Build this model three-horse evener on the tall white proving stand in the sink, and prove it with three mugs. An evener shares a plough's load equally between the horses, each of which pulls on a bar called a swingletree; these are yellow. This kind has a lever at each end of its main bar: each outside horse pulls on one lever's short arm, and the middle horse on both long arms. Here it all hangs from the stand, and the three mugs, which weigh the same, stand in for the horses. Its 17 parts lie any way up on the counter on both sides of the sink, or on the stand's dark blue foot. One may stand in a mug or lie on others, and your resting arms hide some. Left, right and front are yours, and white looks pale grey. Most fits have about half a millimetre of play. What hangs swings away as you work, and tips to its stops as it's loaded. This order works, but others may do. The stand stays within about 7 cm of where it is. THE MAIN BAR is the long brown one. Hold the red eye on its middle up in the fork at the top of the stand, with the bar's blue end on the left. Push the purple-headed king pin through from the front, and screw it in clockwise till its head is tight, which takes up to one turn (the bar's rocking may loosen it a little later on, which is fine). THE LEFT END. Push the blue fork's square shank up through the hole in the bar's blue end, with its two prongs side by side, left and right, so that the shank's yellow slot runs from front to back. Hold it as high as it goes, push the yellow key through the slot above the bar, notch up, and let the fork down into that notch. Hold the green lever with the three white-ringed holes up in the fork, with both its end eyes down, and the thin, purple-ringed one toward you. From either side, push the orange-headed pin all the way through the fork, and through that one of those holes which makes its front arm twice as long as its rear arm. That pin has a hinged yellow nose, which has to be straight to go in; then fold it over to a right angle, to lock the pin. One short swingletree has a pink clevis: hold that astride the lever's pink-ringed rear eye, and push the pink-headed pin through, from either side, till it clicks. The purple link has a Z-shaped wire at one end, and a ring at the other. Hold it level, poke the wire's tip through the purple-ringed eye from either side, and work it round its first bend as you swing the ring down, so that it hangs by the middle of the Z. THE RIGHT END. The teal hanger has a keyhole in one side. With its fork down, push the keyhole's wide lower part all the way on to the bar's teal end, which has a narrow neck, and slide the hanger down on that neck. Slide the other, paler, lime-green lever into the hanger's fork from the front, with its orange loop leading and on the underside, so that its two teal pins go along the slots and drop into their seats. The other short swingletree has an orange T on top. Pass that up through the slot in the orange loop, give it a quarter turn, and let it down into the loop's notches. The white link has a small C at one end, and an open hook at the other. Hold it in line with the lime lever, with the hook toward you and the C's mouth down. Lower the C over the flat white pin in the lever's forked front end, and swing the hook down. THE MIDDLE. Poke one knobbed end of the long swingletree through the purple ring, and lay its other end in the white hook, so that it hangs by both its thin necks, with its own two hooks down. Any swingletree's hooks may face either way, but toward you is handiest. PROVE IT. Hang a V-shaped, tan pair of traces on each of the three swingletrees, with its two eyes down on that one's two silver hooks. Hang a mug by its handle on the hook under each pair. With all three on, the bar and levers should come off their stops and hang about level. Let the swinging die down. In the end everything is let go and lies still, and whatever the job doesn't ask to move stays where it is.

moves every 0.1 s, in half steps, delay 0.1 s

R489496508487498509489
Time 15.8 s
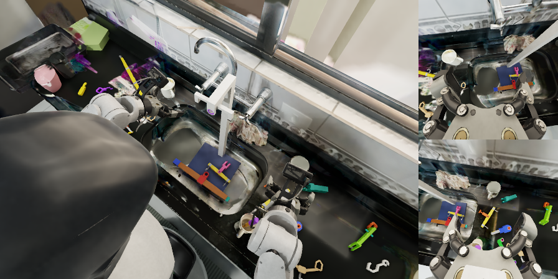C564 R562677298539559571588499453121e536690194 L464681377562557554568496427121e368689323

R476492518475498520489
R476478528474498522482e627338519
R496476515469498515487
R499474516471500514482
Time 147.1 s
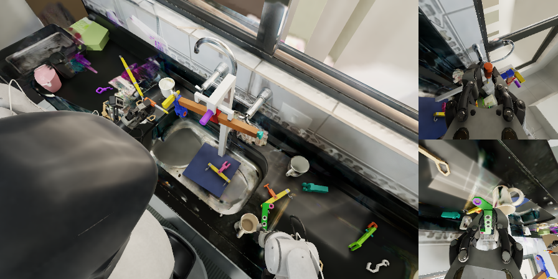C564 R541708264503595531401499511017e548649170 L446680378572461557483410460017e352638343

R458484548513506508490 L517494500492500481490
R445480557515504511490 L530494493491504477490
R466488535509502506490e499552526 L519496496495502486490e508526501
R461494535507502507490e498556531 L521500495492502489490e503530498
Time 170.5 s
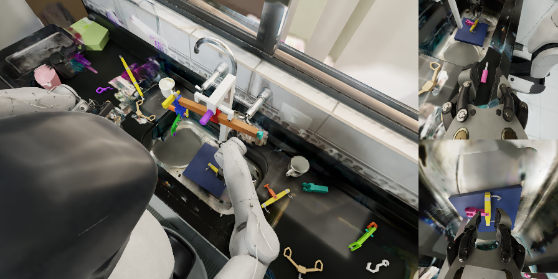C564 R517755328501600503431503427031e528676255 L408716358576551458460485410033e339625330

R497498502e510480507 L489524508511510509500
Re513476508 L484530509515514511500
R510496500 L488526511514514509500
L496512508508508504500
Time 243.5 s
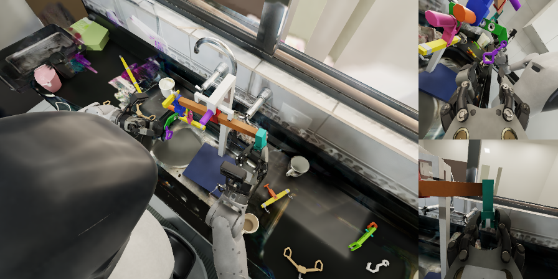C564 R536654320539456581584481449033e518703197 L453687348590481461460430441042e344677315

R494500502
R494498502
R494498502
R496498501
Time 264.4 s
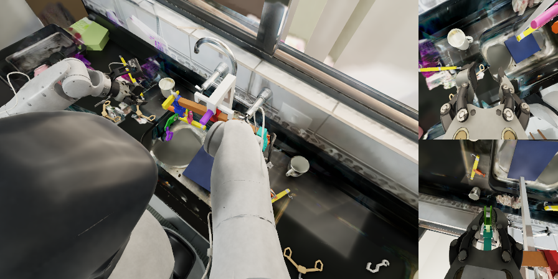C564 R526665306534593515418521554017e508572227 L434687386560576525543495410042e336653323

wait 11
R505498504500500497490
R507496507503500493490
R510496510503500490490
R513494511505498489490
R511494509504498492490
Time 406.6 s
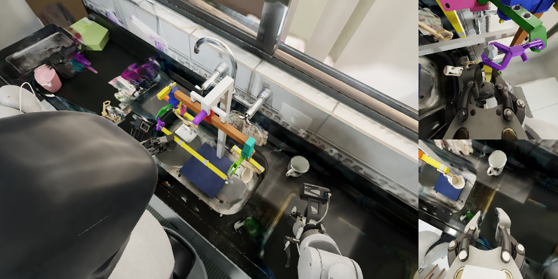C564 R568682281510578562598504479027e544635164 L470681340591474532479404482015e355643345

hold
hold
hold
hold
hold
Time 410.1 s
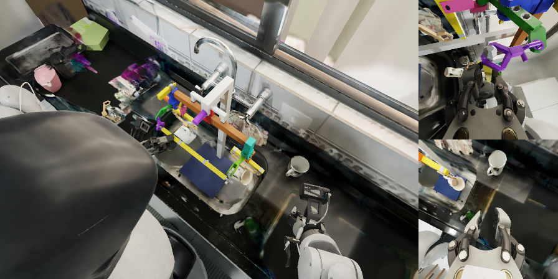C564 R568682281510578562598504479027e544635164 L470681340591474532479404482015e355643345

hold
L500500500500500500512
L500500500500500500512
L500500500500500500508
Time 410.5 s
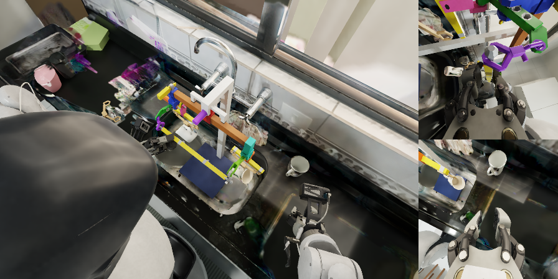C564 R568682281510578562598504479027e544635164 L470681340591474532479404482022e355643345

hold
hold
hold
hold
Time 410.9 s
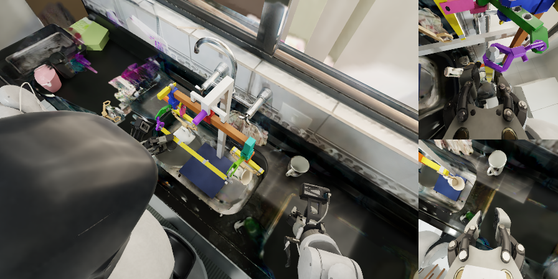C564 R568682281510578562598504479027e544635164 L470681340591474532479404482026e355643345

hold
hold
hold
hold
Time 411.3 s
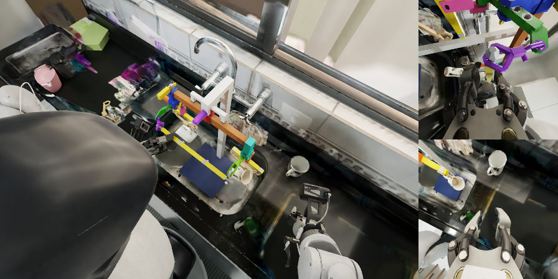C564 R568682281510578562598504479027e544635164 L470681340591474532479404482026e355643345

hold
L484504495
L470506490
L467510489
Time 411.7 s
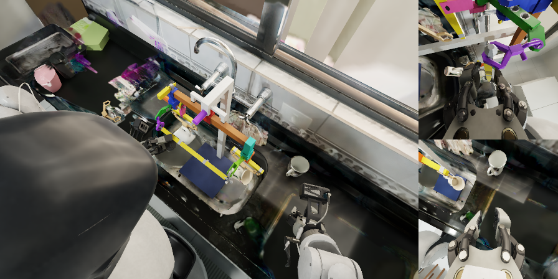C564 R568682281510578562598504479027e544635164 L468682340591473532479404481026e354643344

L474508492
L480506492
L484504495
L486504495
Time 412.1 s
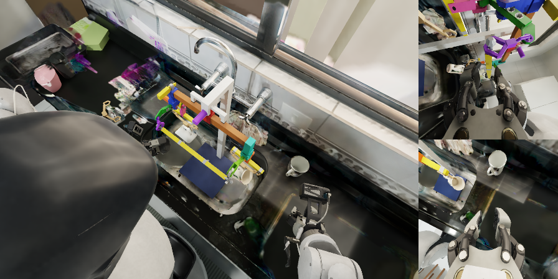C564 R568682281510578562598504479027e544635164 L464683338591474532479404482026e351642342

L488504497
L489502495
L489502495
L489502495
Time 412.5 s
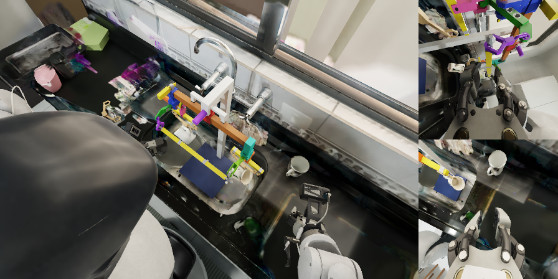C564 R568682281510578562598504479027e544635164 L461683337591474532479404482026e349642341

L492502499
L496502498
hold
hold
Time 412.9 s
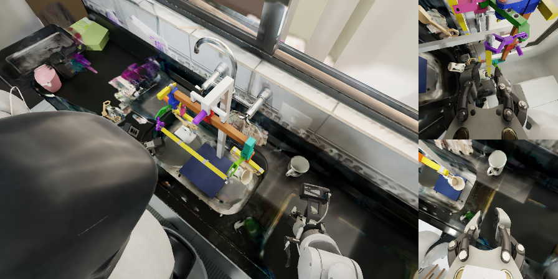C564 R568682281510578562598504479027e544635164 L460684337591474532479404482026e348642340

hold
hold
hold
hold
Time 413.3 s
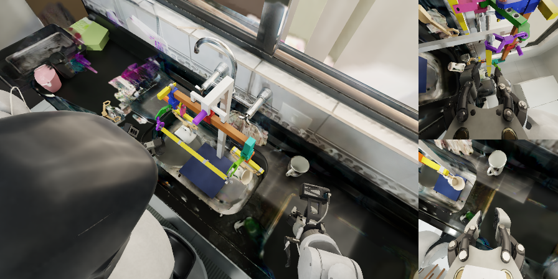C564 R568682281510578562598504479027e544635164 L460684337591474532479404482026e348642340

hold
hold
hold
hold
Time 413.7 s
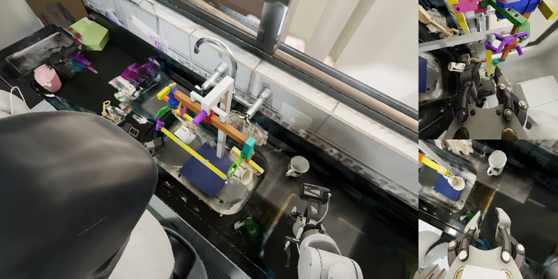C564 R568682281510578562598504479027e544635164 L460684336591474532479404482026e348642340

hold
hold
hold
hold
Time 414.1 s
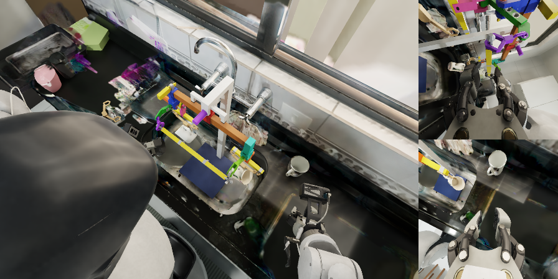C564 R568682281510578562598504479027e544635164 L460684336591474532479404482026e348642340

hold
hold
hold
hold
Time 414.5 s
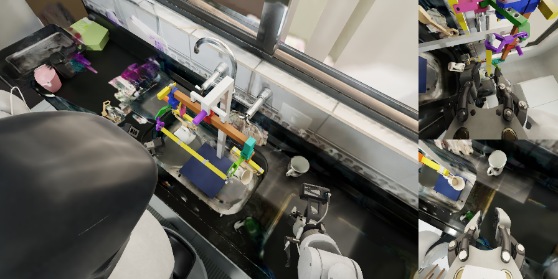C564 R568682281510578562598504479027e544635164 L460684336591474532479404482026e348642340

hold
hold
hold
hold
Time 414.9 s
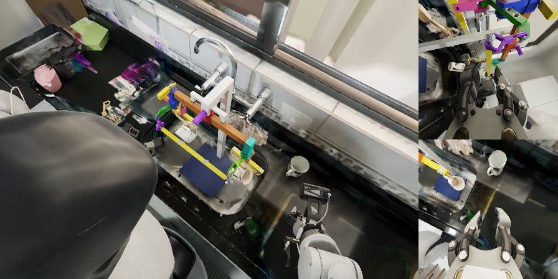C564 R568682281510578562598504479027e544635164 L460684336591474532479404482026e348642340

hold
hold
hold
hold
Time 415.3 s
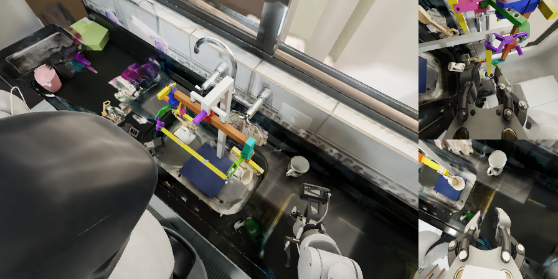C564 R568682281510578562598504479027e544635164 L460684336591474532479404482026e348642340

hold
hold
hold
hold
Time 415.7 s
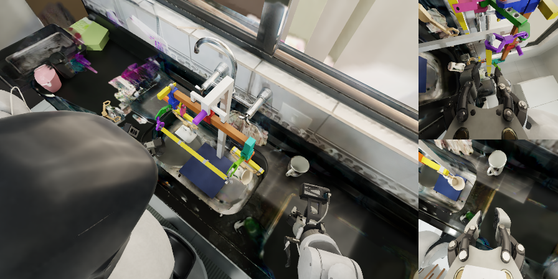C564 R568682281510578562598504479027e544635164 L460684336591474532479404482026e348642340

hold
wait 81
L480510520494502512500
L458522538489504525500
L456512544492498520500
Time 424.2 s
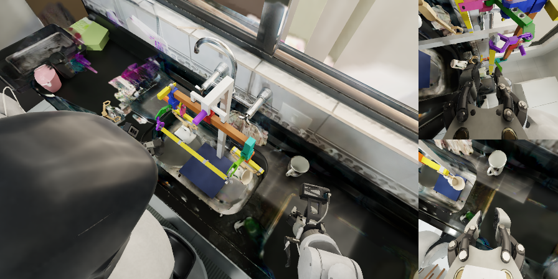C564 R568682281510578562598504479027e544635164 L458687338593481530485402486026e344639336

L457510543492498520500
L453518544489502525500
L457510543493500517500
L457510543494500519500
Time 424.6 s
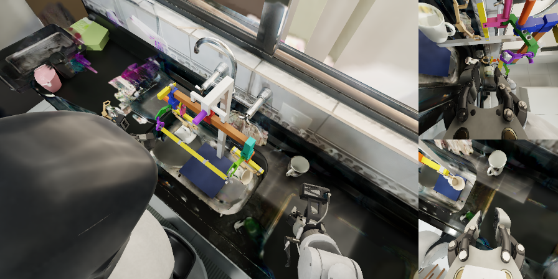C564 R568682281510578562598504479027e544635164 L449691346596500530502400494026e330633319

L451522545490502527500
L456514542492500520500
L458512541492502520500
L452520542490504527500
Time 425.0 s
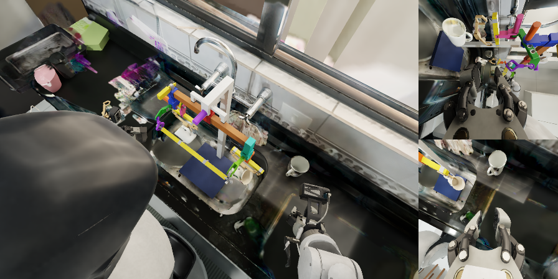C564 R568682281510578562598504479027e544635164 L440695353595517527518402501026e326629310

L459512542494502522500
L459512539492502520500e499484496
L452520542489502525500e502484503
L458518541494502522500
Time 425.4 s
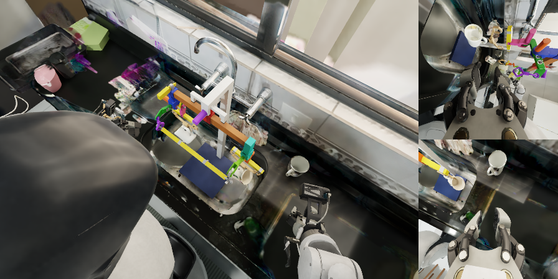C564 R568682281510578562598504479027e544635164 L431699360591536522535407508026e325627307

L458516541492502520500
L452522542489504525500
L461514538492502520500
L464514539492502520500
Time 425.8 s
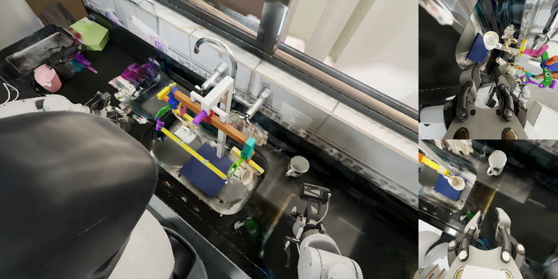C564 R568682281510578562598504479027e544635164 L422704368584552517551415513026e326626309

L455522540487504527500
L461514538491504521500
L462514540492504520500
L454522543490504527500
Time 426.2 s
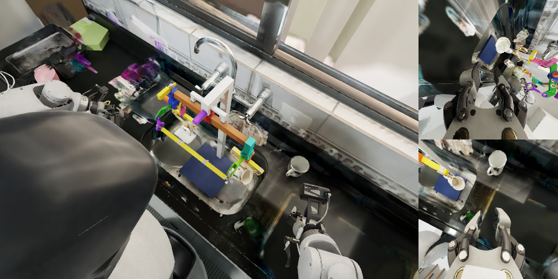C564 R568682281510578562598504479027e544635164 L413708375574566510564426518026e328627313

L463516537492502520500
L463514537492504520500
L452522542488504528500
L465516540491502521500
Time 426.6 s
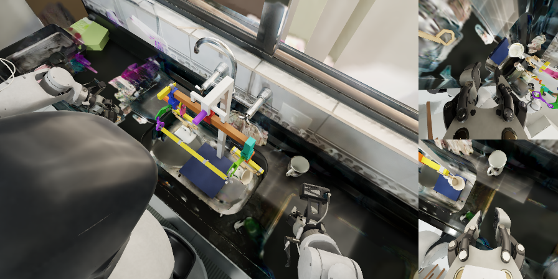C564 R568682281510578562598504479027e544635164 L403712382561579502577440521026e331629320

L465516537491504519500
L453522541489504525500
L463516537491502521500
L465516537491502521500
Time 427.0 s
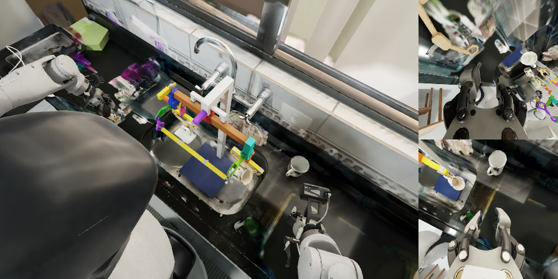C564 R568682281510578562598504479027e544635164 L394716389547588494587456522026e337632329

L453520541489504525500
L465514537491502519500
L467514539491502519500
L461518538489504523500
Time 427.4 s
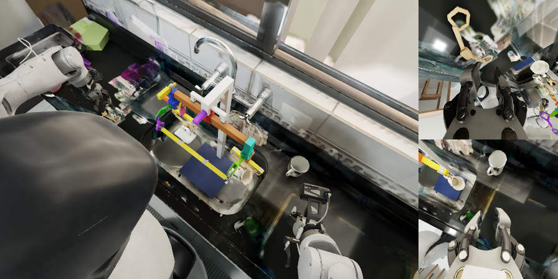C564 R568682281510578562598504479027e544635164 L385720396531594486593472523026e344636337

L466516535491502521500
L482508520495500511500
L486506518496500508500
L480508517495502511500
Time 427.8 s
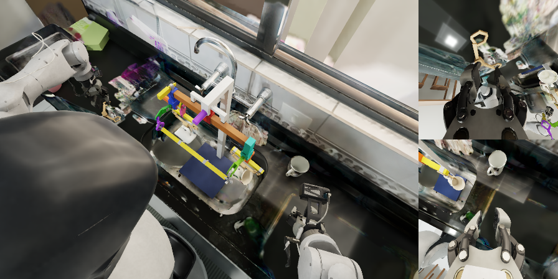C564 R568682281510578562598504479027e544635164 L379723402520596481596485522026e353640344

L483510517495502511500
L485508513497502510500
L488506511497500507500
L491502509496500505500
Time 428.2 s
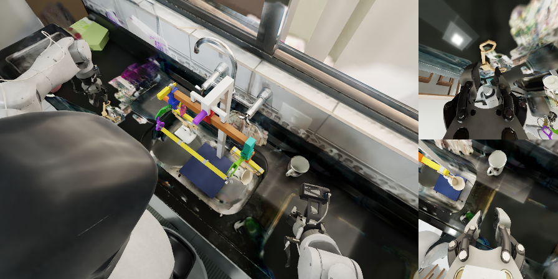C564 R568682281510578562598504479027e544635164 L375724405512597478597492521026e360641348

L491502509
L490502510499500506500
L489502508497500507500
L492502506497502507500
